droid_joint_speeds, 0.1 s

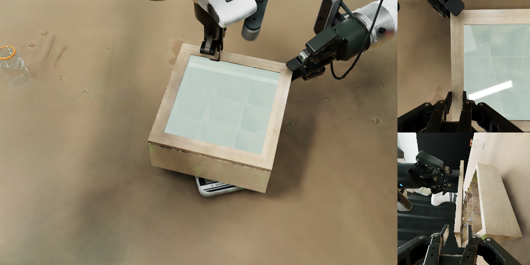R joints -3 47 15 -98 60 90 -61, 480 -190 153, -50 85 -14, 18 -5 -98, 40. L joints -31 41 -24 -82 28 127 42, 518 -39 170, 18 -5 -98, -95 26 -19, 25. Camera -125 -1 778, 59 -1 -81, 0 -100 1

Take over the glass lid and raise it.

[0.02, -0.02, 0.02, -0.04, 0.03, 0.04, -0.01, 0.60, 0.00, 0.00, 0.00, 0.00, 0.00, 0.00, 0.00, 1.00]
